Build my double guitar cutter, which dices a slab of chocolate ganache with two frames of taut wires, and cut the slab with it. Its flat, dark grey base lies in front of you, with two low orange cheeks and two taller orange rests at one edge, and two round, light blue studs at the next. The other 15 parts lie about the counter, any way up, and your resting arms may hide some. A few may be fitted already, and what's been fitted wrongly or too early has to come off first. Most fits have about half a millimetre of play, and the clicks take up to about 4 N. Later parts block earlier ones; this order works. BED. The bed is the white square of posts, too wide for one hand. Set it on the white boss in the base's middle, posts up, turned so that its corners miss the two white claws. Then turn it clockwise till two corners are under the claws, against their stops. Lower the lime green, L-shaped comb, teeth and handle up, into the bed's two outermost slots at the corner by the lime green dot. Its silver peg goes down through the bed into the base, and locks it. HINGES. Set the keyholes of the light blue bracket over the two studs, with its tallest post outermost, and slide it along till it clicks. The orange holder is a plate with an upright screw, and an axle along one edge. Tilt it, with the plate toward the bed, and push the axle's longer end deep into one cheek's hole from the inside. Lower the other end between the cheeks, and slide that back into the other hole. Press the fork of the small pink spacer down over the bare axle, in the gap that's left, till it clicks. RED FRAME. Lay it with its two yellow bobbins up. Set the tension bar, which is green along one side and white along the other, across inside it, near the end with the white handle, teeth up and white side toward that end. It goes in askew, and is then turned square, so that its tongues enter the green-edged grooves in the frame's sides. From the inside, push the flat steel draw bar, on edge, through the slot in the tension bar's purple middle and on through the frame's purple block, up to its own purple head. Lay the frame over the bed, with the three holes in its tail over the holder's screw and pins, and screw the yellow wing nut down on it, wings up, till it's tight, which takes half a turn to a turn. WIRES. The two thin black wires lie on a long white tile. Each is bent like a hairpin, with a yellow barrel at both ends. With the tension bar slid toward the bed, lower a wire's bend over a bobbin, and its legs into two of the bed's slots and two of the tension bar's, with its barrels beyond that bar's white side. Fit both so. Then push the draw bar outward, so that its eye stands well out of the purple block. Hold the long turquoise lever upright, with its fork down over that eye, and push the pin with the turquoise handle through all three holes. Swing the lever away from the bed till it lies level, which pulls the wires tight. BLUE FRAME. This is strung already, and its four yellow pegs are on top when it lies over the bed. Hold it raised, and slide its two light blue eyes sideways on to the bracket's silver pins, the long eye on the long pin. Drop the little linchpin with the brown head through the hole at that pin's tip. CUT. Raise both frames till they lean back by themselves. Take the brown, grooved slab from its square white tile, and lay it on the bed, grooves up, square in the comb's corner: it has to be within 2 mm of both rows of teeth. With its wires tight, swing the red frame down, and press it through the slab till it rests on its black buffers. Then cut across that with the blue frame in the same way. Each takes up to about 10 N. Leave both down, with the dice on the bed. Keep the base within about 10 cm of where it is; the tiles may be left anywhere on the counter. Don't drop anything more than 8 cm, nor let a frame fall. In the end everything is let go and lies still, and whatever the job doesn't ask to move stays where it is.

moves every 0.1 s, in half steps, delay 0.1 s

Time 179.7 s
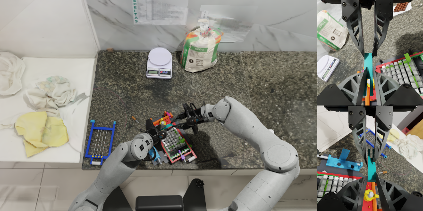C563 R517764362419558496461450577012e601692299 L514765360553558563539549422013e431766269

R496498498500500500494
R496498498500500500494
R498498498500500500494
hold
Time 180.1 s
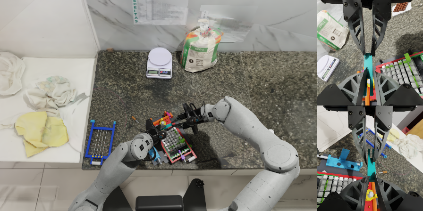C563 R517764362419558496461451578012e601692299 L514765360553558563538550422013e431766269

hold
L500502500500500500515
L500500500500500500515
L500500500500500500512
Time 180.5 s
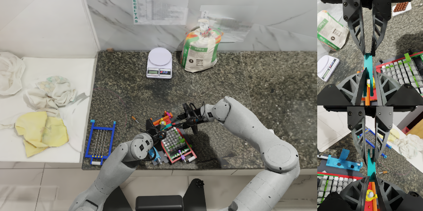C563 R517764361419558496461451578012e601692299 L514765360552558563538550422025e431766269

hold
hold
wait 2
L483484481
L466468462
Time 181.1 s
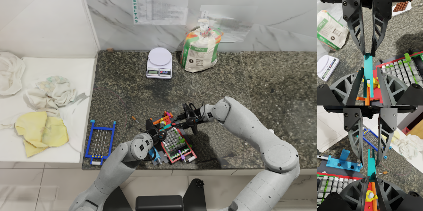C563 R517764361419558496461451578012e601692299 L513764358553558562538549422026e430766267

L466470466
L458498468498490496506e497514446
L446520465495484490506e511526409
L452532463491486489500
